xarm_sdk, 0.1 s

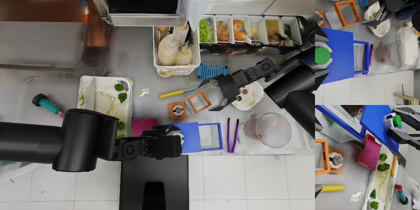R 396 -189 131, -35 73 -58, 91 42 -2, 81. L 252 -76 186, 6 -75 -66, -100 -8 1, 44. Camera 293 -6 707, 14 -1 -99, 0 -100 1
right.set_servo_cartesian([396.3, -188.9, 131.2, -178.0, -54.3, 113.2])
right.set_gripper_position(645)
left.set_servo_cartesian([252.0, -76.4, 185.7, 179.1, -48.8, -84.5])
left.set_gripper_position(350)

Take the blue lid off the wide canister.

right.set_servo_cartesian([395.1, -182.8, 134.7, -178.2, -52.0, 112.9])
right.set_gripper_position(636)
left.set_servo_cartesian([253.9, -65.2, 194.5, 179.8, -49.9, -84.5])
left.set_gripper_position(248)
